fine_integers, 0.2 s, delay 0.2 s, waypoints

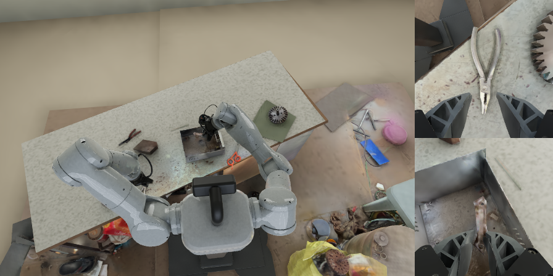R 475 14 86, 13 47 -88, 96 -28 -1, 17. L 239 332 59, -1 0 -100, 28 96 0, 31. Camera -155 18 1235, 47 -1 -88, -8 -100 -2
47532,1362,8576,-22199,-16687,-5623,1669,23890,33190,5924,-4482,-31018,-8,3131

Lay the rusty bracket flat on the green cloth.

48528,-5502,14993,-22208,-16798,-5757,0,23853,33174,5938,-4475,-31019,-13,3230
